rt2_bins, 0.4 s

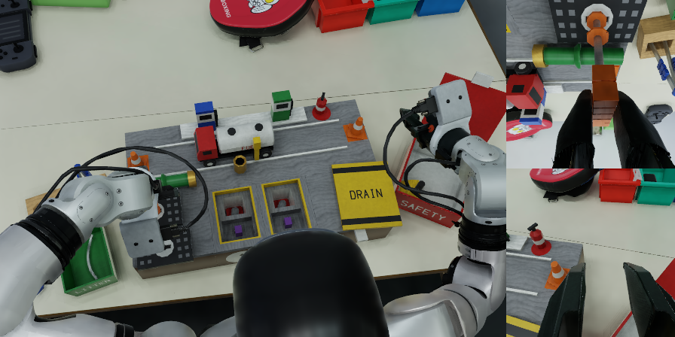R 363 -274 190, 89 18 -42, 20 -98 0, 28. L 285 175 185, 47 3 -88, -5 100 0, 13. Camera -55 55 849, 46 -7 -88, -14 -99 0

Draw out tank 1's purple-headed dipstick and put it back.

0 121 148 124 110 129 144 163 128 128 128 128 128 128 255
